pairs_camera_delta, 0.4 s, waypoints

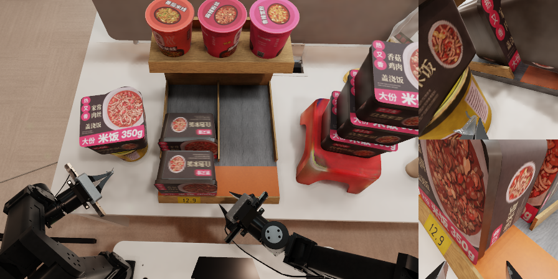R 52 176 767, -68 -49 55, 66 -72 19, 44. L -287 100 765, 70 -51 49, 54 84 10, 0. Camera 873, 0 -39 -92

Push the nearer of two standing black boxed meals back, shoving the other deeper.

R: position x=-53 y=+20 z=-6 rotation rx=-10.3 ry=+12.3 rz=+22.6 grip=+1 | L: position x=-79 y=-22 z=-7 rotation rx=-22.7 ry=+7.5 rz=-13.4
